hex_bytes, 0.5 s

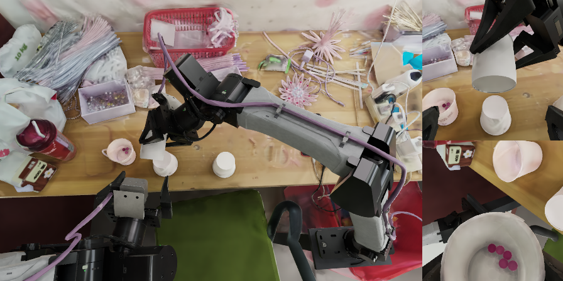R -120 524 192, -74 61 -28, 60 79 15, 56. L -131 514 99, 8 32 95, 99 3 -10, 89. Camera 707, 2 94 35, 100 -3 0

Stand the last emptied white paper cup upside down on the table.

7F97FA7F78008017F871B7F68349AC7C97F9808011
